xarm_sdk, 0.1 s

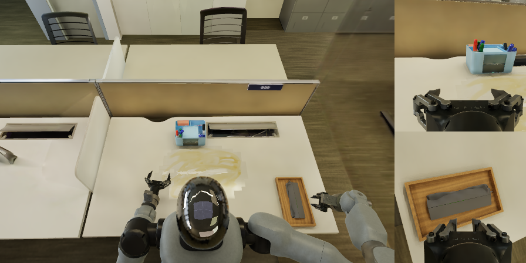R 221 -596 126, 35 11 -93, 91 -25 32, 30. L 413 214 93, 94 -15 -31, -15 -99 3, 102. Camera -177 20 1351, 57 -1 -82, -1 -100 1
right.set_servo_cartesian([220.6, -596.3, 125.6, 161.1, -10.8, 78.2])
right.set_gripper_position(251)
left.set_servo_cartesian([413.1, 213.7, 93.0, 175.0, -71.9, -3.7])
left.set_gripper_position(850)

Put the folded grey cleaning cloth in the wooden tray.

right.set_servo_cartesian([226.9, -599.4, 130.9, 161.1, -10.6, 78.3])
right.set_gripper_position(253)
